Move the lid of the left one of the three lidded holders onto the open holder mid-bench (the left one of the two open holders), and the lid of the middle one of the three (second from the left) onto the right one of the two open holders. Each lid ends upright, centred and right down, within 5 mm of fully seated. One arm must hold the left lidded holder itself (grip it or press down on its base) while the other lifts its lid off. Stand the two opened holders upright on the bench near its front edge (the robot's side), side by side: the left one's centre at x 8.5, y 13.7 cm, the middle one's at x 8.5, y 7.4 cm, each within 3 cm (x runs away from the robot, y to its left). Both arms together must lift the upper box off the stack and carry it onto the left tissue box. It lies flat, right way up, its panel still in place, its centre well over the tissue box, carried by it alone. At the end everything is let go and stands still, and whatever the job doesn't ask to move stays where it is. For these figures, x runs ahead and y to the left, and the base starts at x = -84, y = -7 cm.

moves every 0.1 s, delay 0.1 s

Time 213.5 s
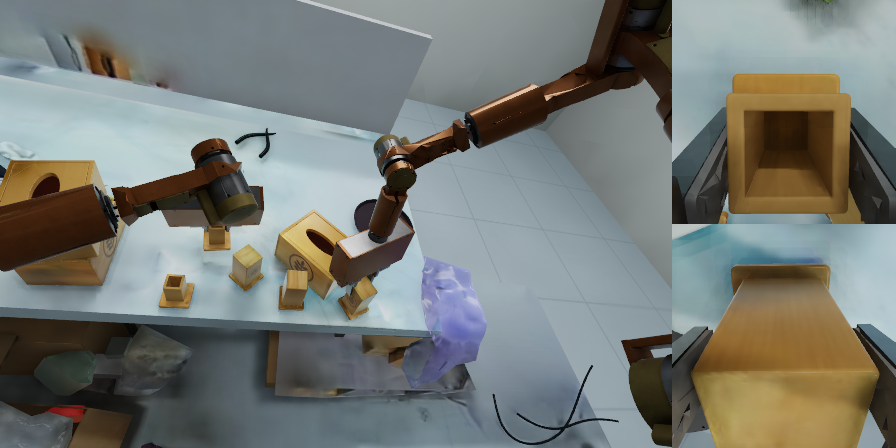C548 R551650335508599490585498553042e605522361 L473641356493594533598500521031e414589279 E473553

L506459468500506500500
L509466460501507500500
L510486454500509500500
L510505452500509500500
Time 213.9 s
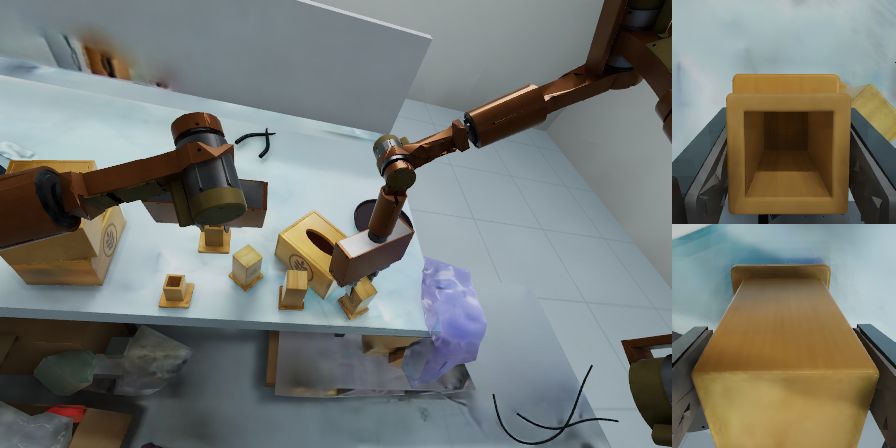C548 R551650335508599490585498553042e605522361 L476625341496594534599500511031e409587280 E473553

L507529466500506500500
L504546481500504500500
L501550491
L499550497
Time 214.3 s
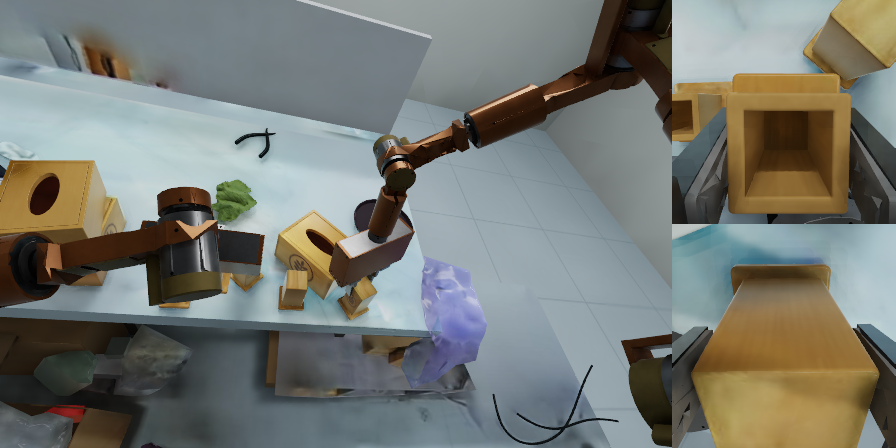C548 R551650335508599490585498553042e605522361 L479638328499594535600500503031e405597276 E473553

L500540499
L500531499e502519489
L500521499e503514492
L500513499
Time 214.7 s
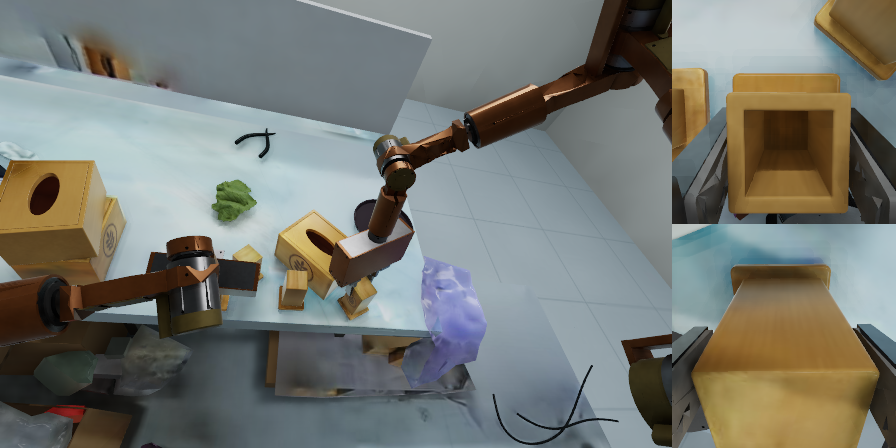C548 R551650335508599490585498553042e605522361 L478654328499594534600500503031e404606271 E473553

L500506500
hold
hold
hold
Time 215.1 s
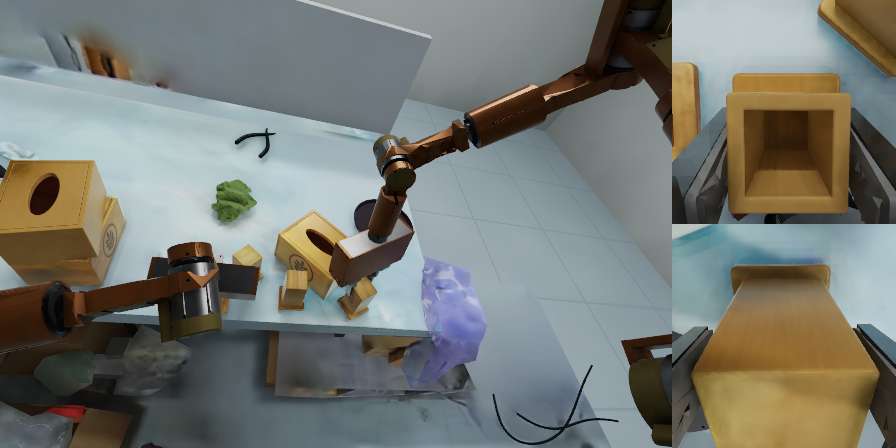C548 R551650335508599490585498553042e605522361 L479656328499594534600499503031e404607270 E473553

R500501500500500500519 L500500500500500500519
R500501500500500500519 L500500500499500500519
R501500500500500500505 L500500500500500500505
hold
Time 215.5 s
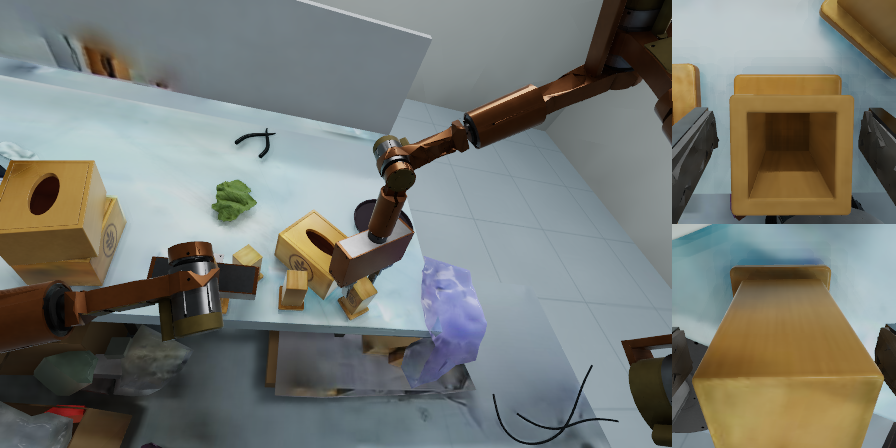C548 R551650335508599490585498553061e605522361 L478656328499594534600500503050e404607270 E473553

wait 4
R499491500 L499492500
R499483500 L500484500
R504469500 L498474499
R508458499 L495466497
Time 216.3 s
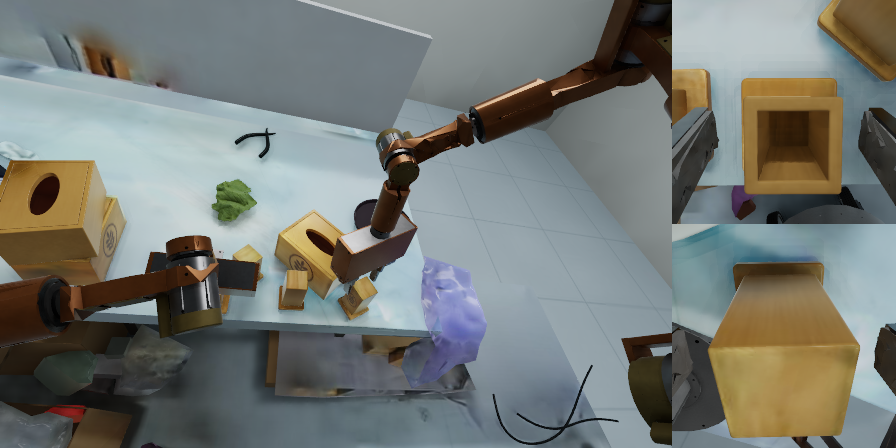C548 R551645335509599490585498553061e608519360 L478651328499594535600500503050e403606271 E473553

R517457500 L484472489502500500500
R526460500 L474481481504500500500
R521471500 L464483473505500501500
R513480500 L457482468506500501500e464518482
